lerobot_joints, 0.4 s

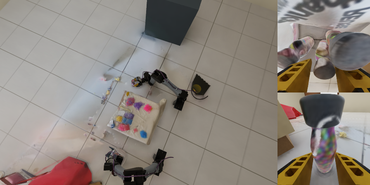R joints -17 176 87 70 -54 -14, 528 -330 -164, 77 61 -19, 62 -79 -2, 47. L joints 25 128 69 -28 0 24, 337 468 -91, 5 2 -100, 2 -100 -2, 49. Camera 292 104 1285, 10 -24 -97, -92 -40 1
{"right_j1.pos": -17.0, "right_j2.pos": 175.9, "right_j3.pos": 87.2, "right_j4.pos": 69.7, "right_j5.pos": -53.7, "right_j6.pos": -14.2, "right_grip.pos": 50, "left_j1.pos": 25.0, "left_j2.pos": 127.8, "left_j3.pos": 69.1, "left_j4.pos": -28.4, "left_j5.pos": 0.4, "left_j6.pos": 24.1, "left_grip.pos": 53}

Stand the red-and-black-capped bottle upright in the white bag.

{"right_j1.pos": -17.0, "right_j2.pos": 175.3, "right_j3.pos": 86.6, "right_j4.pos": 69.6, "right_j5.pos": -53.7, "right_j6.pos": -14.2, "right_grip.pos": 3, "left_j1.pos": 23.7, "left_j2.pos": 119.7, "left_j3.pos": 71.0, "left_j4.pos": -39.5, "left_j5.pos": 1.0, "left_j6.pos": 22.7, "left_grip.pos": 52}
